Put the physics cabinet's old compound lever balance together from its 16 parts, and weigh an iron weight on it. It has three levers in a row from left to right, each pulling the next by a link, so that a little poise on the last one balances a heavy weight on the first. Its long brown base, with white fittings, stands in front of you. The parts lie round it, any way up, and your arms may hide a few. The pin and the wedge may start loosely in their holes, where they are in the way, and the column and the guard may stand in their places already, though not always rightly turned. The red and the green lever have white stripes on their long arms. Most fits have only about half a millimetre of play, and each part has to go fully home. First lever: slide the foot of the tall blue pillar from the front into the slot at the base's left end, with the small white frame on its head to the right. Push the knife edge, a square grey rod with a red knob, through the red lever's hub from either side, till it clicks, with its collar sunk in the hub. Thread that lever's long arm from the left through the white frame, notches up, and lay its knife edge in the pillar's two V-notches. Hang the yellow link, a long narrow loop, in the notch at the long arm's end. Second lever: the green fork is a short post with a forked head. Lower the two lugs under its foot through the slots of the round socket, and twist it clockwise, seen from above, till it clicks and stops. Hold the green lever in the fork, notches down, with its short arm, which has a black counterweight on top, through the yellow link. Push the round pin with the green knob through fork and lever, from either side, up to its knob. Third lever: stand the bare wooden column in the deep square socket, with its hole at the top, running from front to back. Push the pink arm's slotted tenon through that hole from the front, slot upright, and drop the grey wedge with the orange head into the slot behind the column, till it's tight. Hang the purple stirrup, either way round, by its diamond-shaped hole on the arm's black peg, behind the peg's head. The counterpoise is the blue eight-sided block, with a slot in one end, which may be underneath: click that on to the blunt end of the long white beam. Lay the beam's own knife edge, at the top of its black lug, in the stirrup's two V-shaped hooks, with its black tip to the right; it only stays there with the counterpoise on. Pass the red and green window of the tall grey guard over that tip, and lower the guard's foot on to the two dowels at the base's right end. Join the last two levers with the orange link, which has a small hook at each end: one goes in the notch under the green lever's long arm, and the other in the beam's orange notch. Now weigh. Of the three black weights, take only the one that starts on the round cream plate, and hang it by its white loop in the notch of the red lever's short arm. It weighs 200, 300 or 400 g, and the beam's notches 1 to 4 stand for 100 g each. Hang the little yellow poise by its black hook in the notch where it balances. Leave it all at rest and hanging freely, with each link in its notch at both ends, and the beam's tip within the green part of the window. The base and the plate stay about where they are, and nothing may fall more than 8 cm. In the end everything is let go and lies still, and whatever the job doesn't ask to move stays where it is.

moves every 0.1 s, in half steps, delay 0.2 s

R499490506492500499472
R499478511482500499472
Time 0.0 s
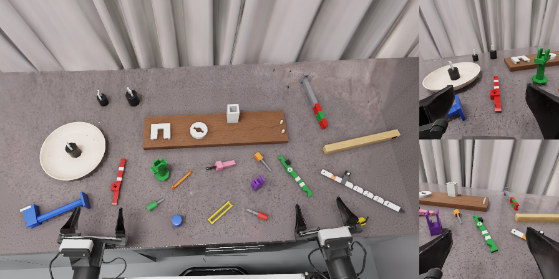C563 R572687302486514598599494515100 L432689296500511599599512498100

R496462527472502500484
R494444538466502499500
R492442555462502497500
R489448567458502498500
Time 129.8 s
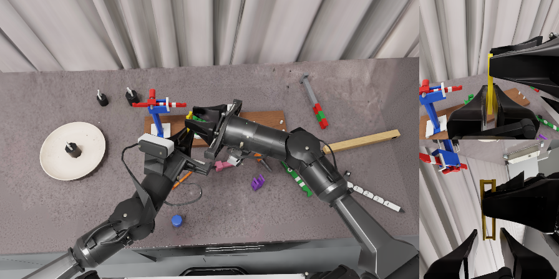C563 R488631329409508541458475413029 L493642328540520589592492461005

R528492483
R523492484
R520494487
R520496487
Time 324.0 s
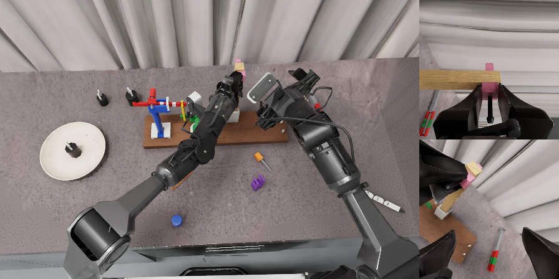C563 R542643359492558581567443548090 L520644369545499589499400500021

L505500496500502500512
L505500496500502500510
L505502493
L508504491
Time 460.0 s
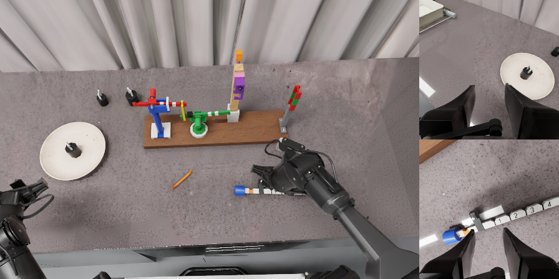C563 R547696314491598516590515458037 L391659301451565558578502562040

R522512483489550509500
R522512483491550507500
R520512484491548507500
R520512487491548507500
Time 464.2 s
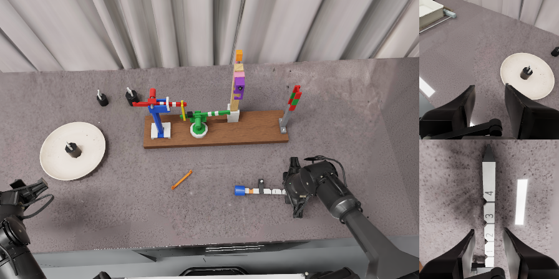C563 R557708311493598517495517402037 L391659301451565558578502562040

hold
hold
hold
R499498498501502502463
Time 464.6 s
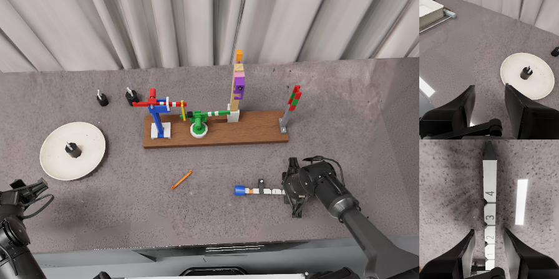C563 R557709312493598517495517402037 L391659301451565558578502562040

R499498498501502502463
R499500498501502502478
R500498500501502502488
R500498500501502502488
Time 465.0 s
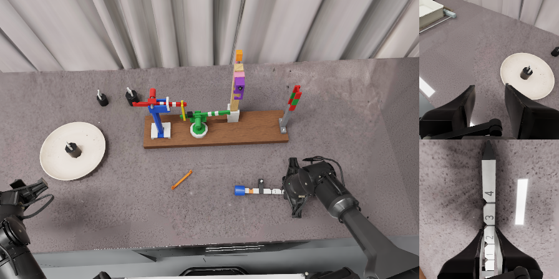C563 R557710312493598517495517402014 L391659301451565558578502562040

R500498500501500502488
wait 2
R502484499
R502470499
R503456500
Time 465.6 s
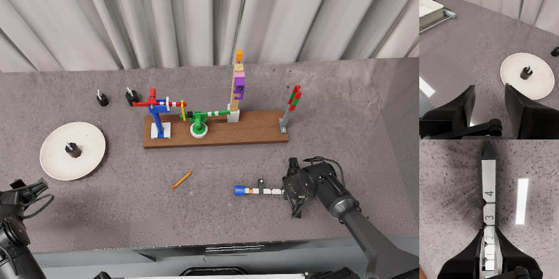C563 R557709312492598518494518402013 L391659301451565558578502562040

R503448500
R504462502
R504478499
R506490501
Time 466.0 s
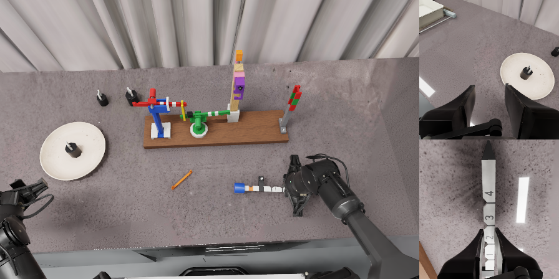C563 R556704312491598518494518402013 L391659301451565558578502562040

R504492502
R504492502
R504492502
R504492502
R503496500
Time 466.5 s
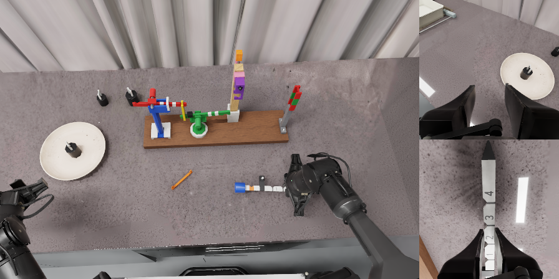C563 R557703312492598518494518402013 L391659301451565558578502562040

hold
hold
hold
hold
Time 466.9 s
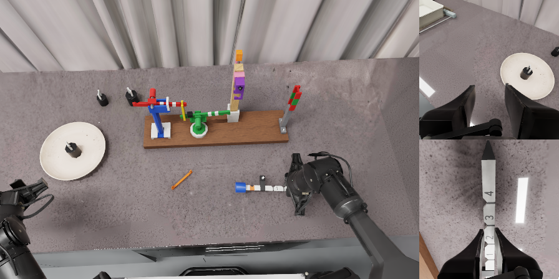C563 R557702312492598518495517402013 L391659301451565558578502562040

R489498509507498505490 L503494510497508502540
R478496517513496510490 L506490523494514505540
R464490531522494518490 L512482544489524512535
R452488543531494526490 L519478556485530517516
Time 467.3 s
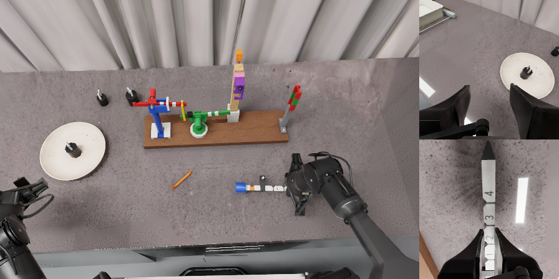C563 R557702312491598519495518402013 L391659301452565559579503561064

R447480549538494529490 L525474567485534522506
R447472555542494530490 L529472569484536525500
R452464559544498529490 L535472569486536527500
R455456559546500530490 L537472570486536527500
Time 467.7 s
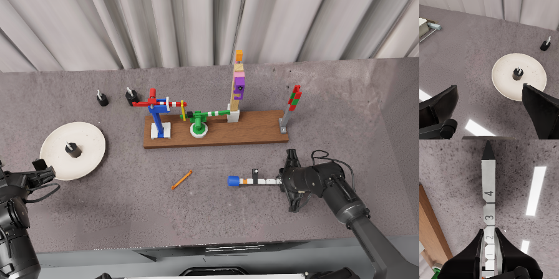C563 R550700318479592532496532405013 L395656311457566562588514546090

R468464546536502523490 L526476546491526520500
R475458545536504520490 L529476543492524522500
R479452547539506520490 L537474547492526522500
R482454545538506519490 L534476540493522521500
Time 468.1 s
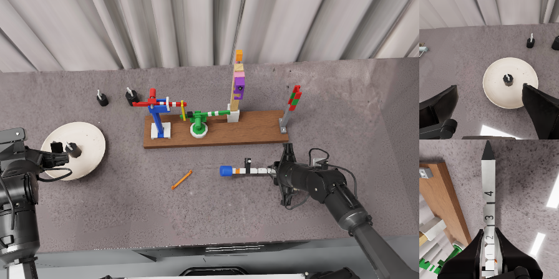C563 R544696324468582548493548413013 L401655323462566565593526527090

R482446545541508519490 L537474540495522522500
R485440545542510518490 L542472540496524524500
R488442543539510517490 L540472537497522522500
R491436543542512518490 L544470536497522522500
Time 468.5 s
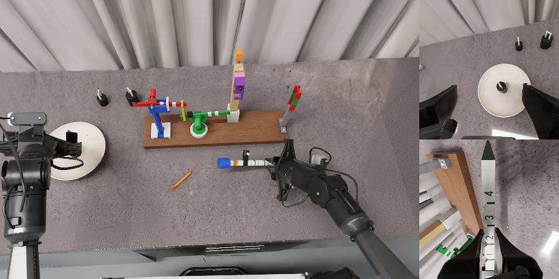C563 R542692329463571560487560421013 L408653332466565568593536512090

R492432542544512516490 L550470537499522524500
R495432542542514515490 L547468534500522523500
R495428542542514515490 L550468531501522524500
R495426539544514514490 L555466531501522524500
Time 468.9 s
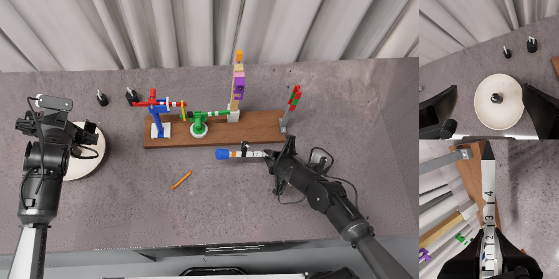C563 R540686334461558571481570432014 L417651340470564571589545497090

R497424538544516514490 L558464528504522525500
R494424538547516511490 L560462524504522525500
R491424537547516508490 L559462520506520523500
R493424539547518504490 L562460520507520525500
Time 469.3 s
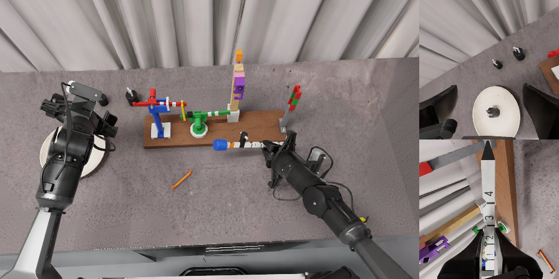C563 R538680338461544581475579444014 L429650348475561575583554484090

R493434539544520498490 L561460516509520524500
R491442537543520494490 L563458512509520524500
R491442537542522492490 L561456510510518523500
R493444533540522489490 L563454506512518521500
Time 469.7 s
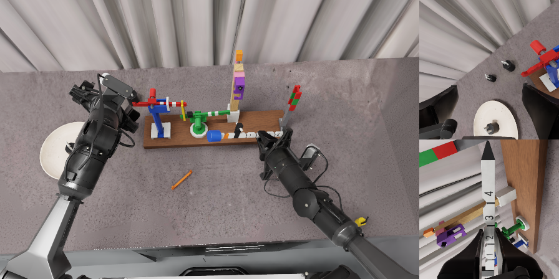C563 R534673342464529589472587460014 L443649354480558579574562473090

R495446529540522486490 L562452502512518521500
R496448524539522485490 L560452498512516521500
R498450520536522484490 L559450494513516520500
R500452516532522482490 L559450491515514519500
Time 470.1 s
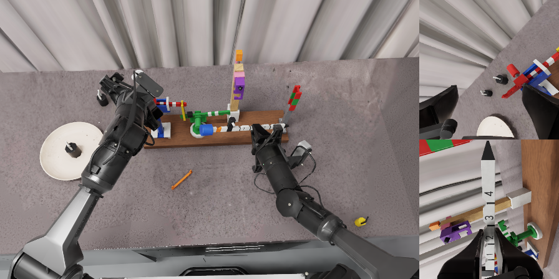C563 R530671347472518594475593474014 L458648358487555582563569464090

R502452512532520482490 L558448490515514519500
R503456510529520482490 L556446487516514518500
R503456510529518482490 L553446483516514518500
R503456510528518483490 L552444479518512516500
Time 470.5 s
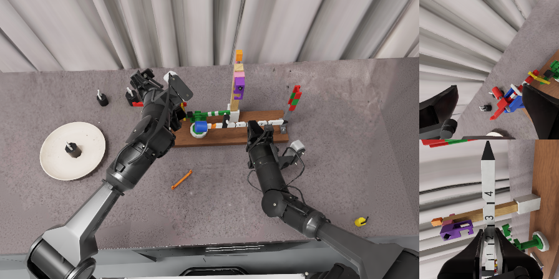C563 R528670349480512597483597484014 L474648359494552585552575459090

R504456515528516483490 L550442489518510514500
R504456518527514486490 L539442497517506512500
R504456518526512487490 L525442503515502509500
R504454512524510491490 L504442499513498507500
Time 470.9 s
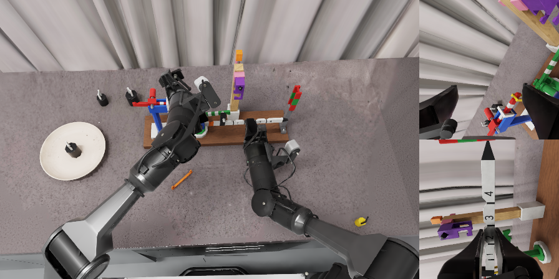C563 R528670351487509599490599490014 L489647359501548588542580456090

R506452513522508493490 L491442502514494504500
R507450515523506494490 L482440504512492503500
R508452517522506495490 L478438505511490501500
R510450515522506495490 L474438503511490501500
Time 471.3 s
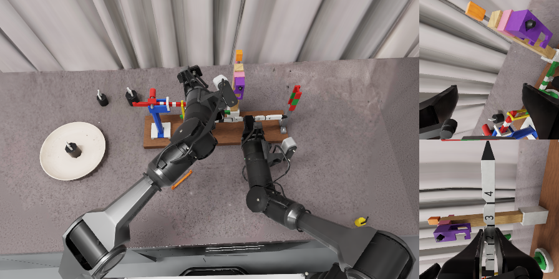C563 R527670353490507599494599492014 L497648362503546588537582456090

R508450514522506495490 L473438498510492500500
R507448512522506495490 L471438492512492498500
R507450512522504495490 L466438489510492497500
R507448515522504495490 L462438484510492497500
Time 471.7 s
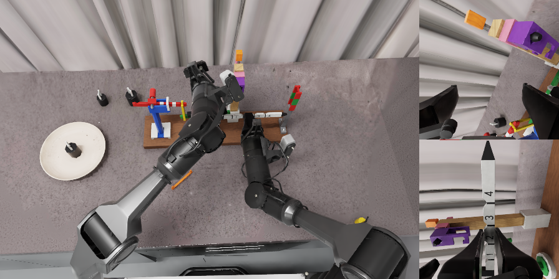C563 R527671356491507599494600492014 L500648365501546589536583457090

R508448517520504497490 L459434481510492497500
R506450511520502497490 L458434482510492497500
R505450503520502497490 L458434482510492497500
R506452501520502497490 L458436482510492497500
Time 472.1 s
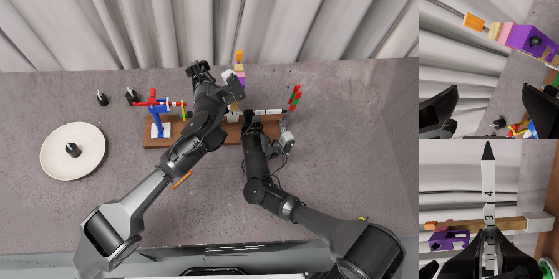C563 R528670358492506600495600493014 L500648366502546589536583457090

R504452499519502498490 L462440481509494498500
R504452499519502498490 L472450487509496498500
R504452499519502498490 L482470494507498499500
R507456499517502499490 L492490499
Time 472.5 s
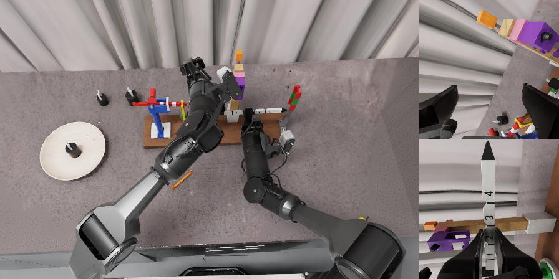C563 R528670359492506599495600494014 L497643364500544590538583459090

R509464498514504499490
R509476498508504501490 L502510503
R506484498 L505510503
R502492499 L505506503
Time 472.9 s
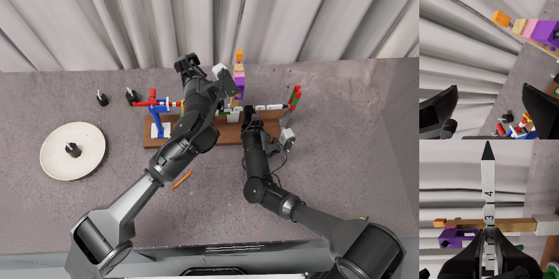C563 R528666359492500600497600500014 L495639363499541591538584462090

L504504502
L502504503
L501504502
hold
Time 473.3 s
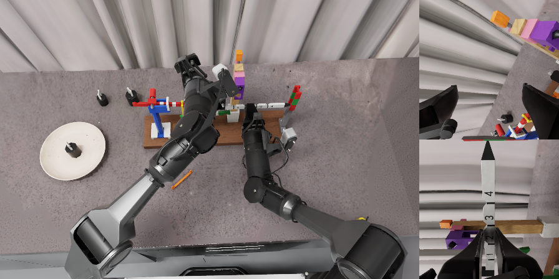C563 R528664359493498600496600502014 L495640364500541591539584462090

hold
hold
hold
R499502506
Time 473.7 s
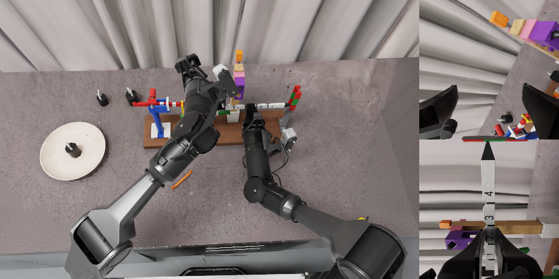C563 R528664359493498600497600502014 L496640364500541591539584462090

R500504510501498502490
R502504516
R501506520
R500508523
R497512522
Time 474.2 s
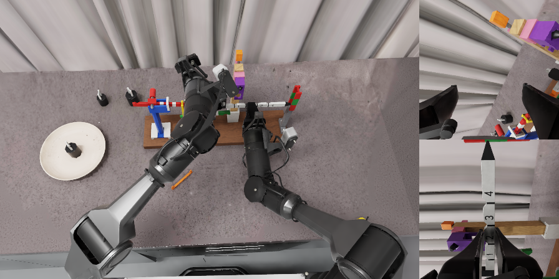C563 R529663360493497600495600503014 L496640364500541591539584462090

R496512524
R496512524
R496512524
R499512524
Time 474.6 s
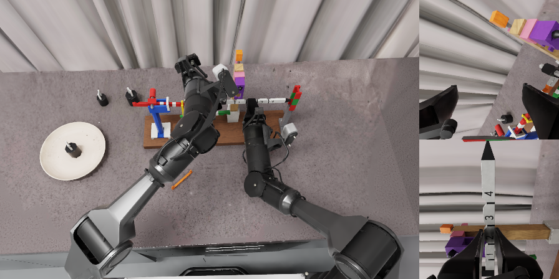C563 R529663363494496600495600503014 L496640364500541591539584462090

R499510518
R500510516
R500510516
R500512513
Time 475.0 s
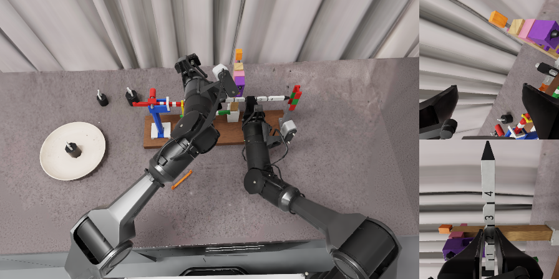C563 R529663364493496600495600503014 L496640364500541591539584462090

R500512513
R500510513
R500512513
R500510513
R501512514
R500512513
R500510513
R500512513
R500512513
R502512519
R501514524496500495490
R501516527
R501518530496500495490
R501520530495498494490
R501522527493498495490
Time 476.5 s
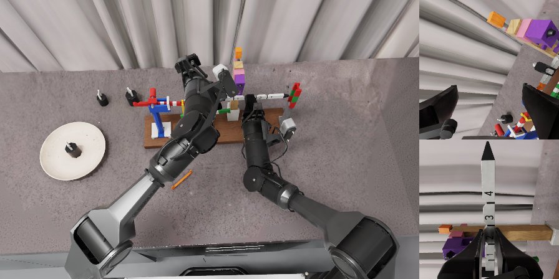C563 R528663366493496600495600503014 L496640364500541591539584462090

R502522522495498497490
R501522517495500497490
R502520516495500497490
R504520515495500497490
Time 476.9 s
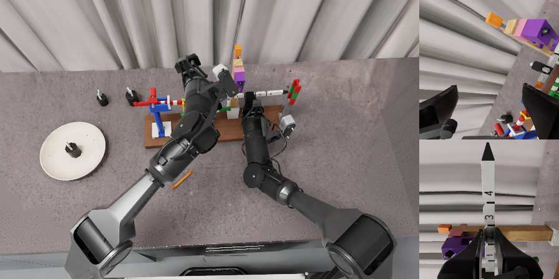C563 R528663368492496600496600503014 L496640364500541591539584462090

R503520513495500497490
R502516509
R501506504
hold
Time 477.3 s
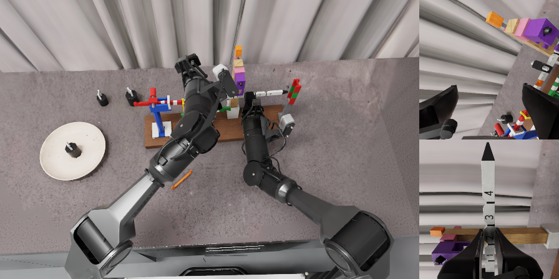C563 R529666369493499600497600501014 L496640364500541591539584462090

hold
hold
hold
R502492499501500504490
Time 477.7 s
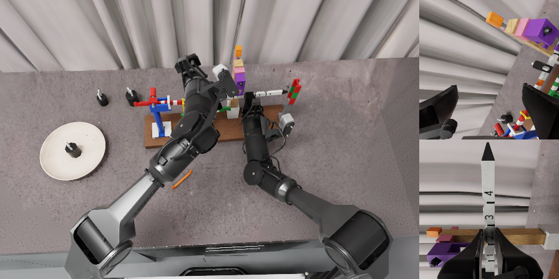C563 R529666370492499600498600501014 L496640364500541591539584462090

R503486498
R503488498
R503488498
R506490498
R506490498
R505492496
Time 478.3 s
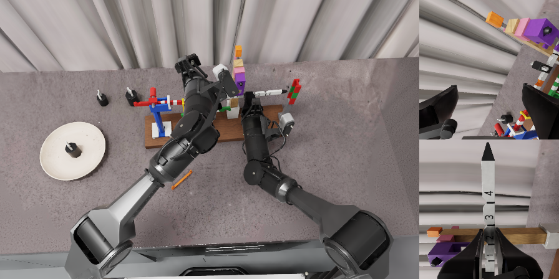C563 R528666370492499600497600500014 L496640364500541591539584462090

R503492498
R503494498
R502496499
hold
hold
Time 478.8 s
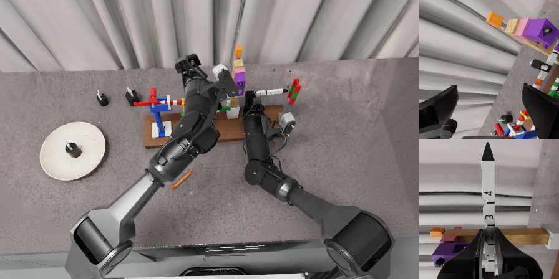C563 R529665370492499600497600501014 L496640364500541591539584462090

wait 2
R508500501
R514498502
R518498501
R517500499
R514502499500498497490
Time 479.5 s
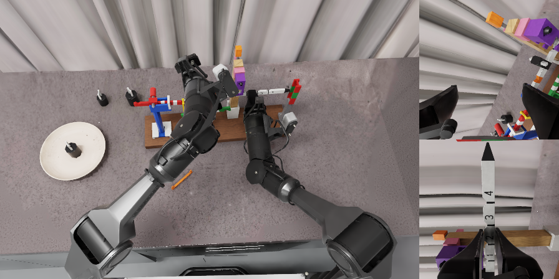C563 R530664370493498600495600501014 L496640364500541591539584462090

R514504502
R510504500
R504506499
R499506498
